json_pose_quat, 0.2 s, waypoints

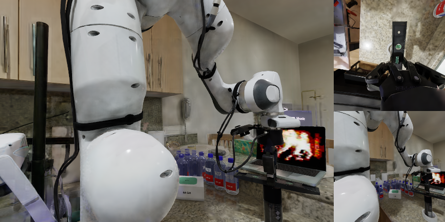R 493 -46 195, 1 0 -100, 98 21 1, 39. Camera -100 -254 406, 62 78 4, 78 -62 -3
{"arm": {"position": [0.493, -0.046, 0.195], "rotation": [0.002, 0.629, 0.777, 0.002], "gripper": 0.039}}

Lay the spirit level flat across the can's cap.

{"arm": {"position": [0.497, -0.046, 0.191], "rotation": [0.001, 0.629, 0.777, 0.001], "gripper": 0.067}}
